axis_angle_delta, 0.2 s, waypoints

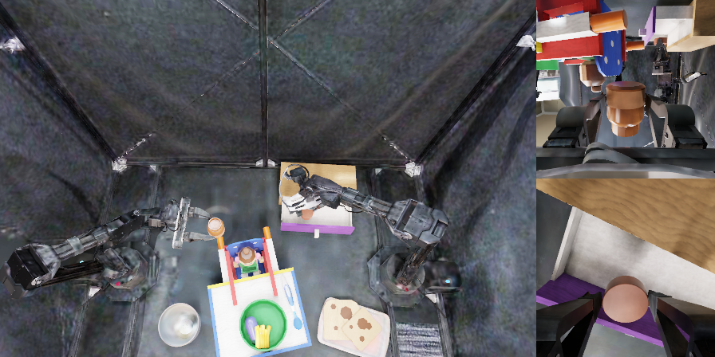R 201 -150 95, -2 0 -100, 38 -92 -1, 43. L 94 155 229, -6 -98 -20, 100 -6 0, 51. Camera -231 -23 1260, 43 1 -90, 2 -100 0

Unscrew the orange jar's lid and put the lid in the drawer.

right position: 0.3 -0.2 -3.6; rotation: -0.41 0.45 -0.79 0.7; gripper: 0.0
left position: -6.6 0.3 0.5; rotation: 0.07 0.09 -0.99 6.5; gripper: 1.1
